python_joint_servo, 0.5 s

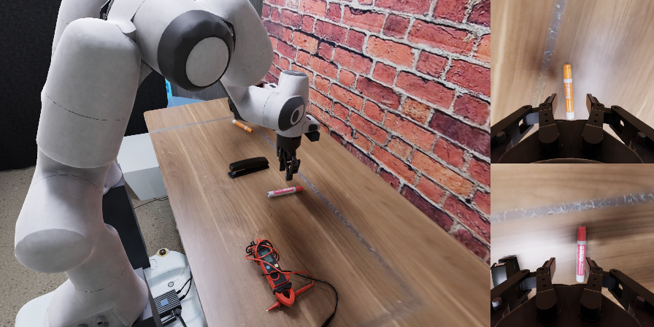R joints -7 27 25 -117 -20 140 -6, 567 -76 76, 0 -2 -100, -14 -99 2, 47. L joints -5 28 15 -114 -11 140 47, 603 346 75, 0 0 -100, -97 -26 0, 47. Camera 120 -705 688, 34 72 -61, 90 -43 0
right.servo_j([-0.127, 0.480, 0.438, -2.042, -0.349, 2.446, -0.100])
right.gripper.move(0.047)
left.servo_j([-0.092, 0.489, 0.263, -1.983, -0.197, 2.445, 0.813])
left.gripper.move(0.047)

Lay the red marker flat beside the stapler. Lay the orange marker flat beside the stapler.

right.servo_j([-0.185, 0.437, 0.451, -2.110, -0.306, 2.484, -0.144])
right.gripper.move(0.046)
